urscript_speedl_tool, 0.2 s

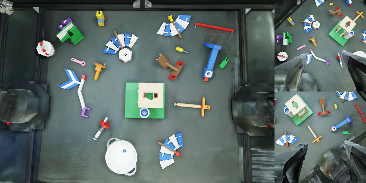R 292 249 42, -44 85 29, 62 5 78, 60. L -270 221 59, 54 76 36, 65 -11 -75, 60. Camera 694, -2 100 9, 100 2 0

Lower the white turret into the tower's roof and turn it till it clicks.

speedl(in_tool([0.041, 0.019, -0.037, 0.02, 0.03, -0.06]), a=5) # right
rq_move(0) # right
speedl(in_tool([-0.016, -0.030, -0.040, 0.02, -0.08, -0.07]), a=5) # left
rq_move(0) # left
